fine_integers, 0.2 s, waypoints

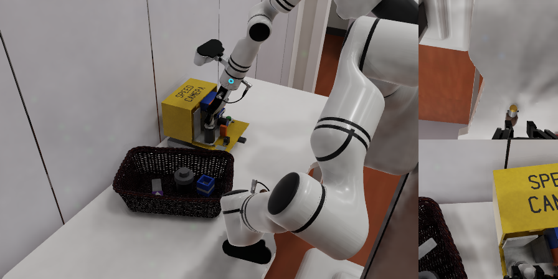R 419 -16 145, 40 0 -92, -1 -100 -1, 22. L 189 133 50, 18 -75 -64, 97 23 0, 25. Camera -50 783 731, 42 -70 -58, -86 -51 0
41939,-1568,14550,-30702,141,-6380,2178,18922,13345,5015,14704,18521,-6858,2510

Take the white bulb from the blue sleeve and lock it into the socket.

41905,-1524,14531,-30819,811,-6289,0,18950,13390,5014,14711,18502,-6842,2626
